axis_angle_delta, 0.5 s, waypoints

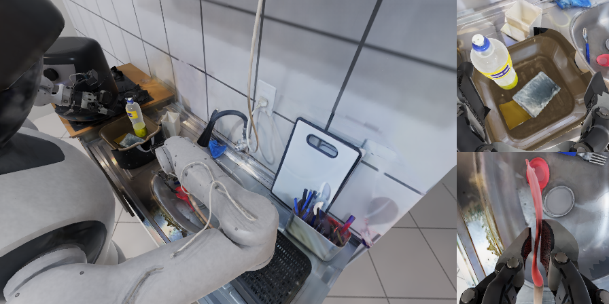R 345 90 133, 12 42 -90, 98 -18 5, 9. L 319 507 258, 82 -29 -49, -34 -94 0, 106. Camera 127 -417 809, 48 50 -72, 73 -69 1

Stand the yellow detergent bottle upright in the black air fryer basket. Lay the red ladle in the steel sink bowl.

right position: -1.3 7.8 -11.5; rotation: -0.39 0.56 0.73 5.7; gripper: 0.0
left position: 0.0 0.0 -0.1; rotation: -0.10 0.94 0.32 0.1; gripper: 10.6
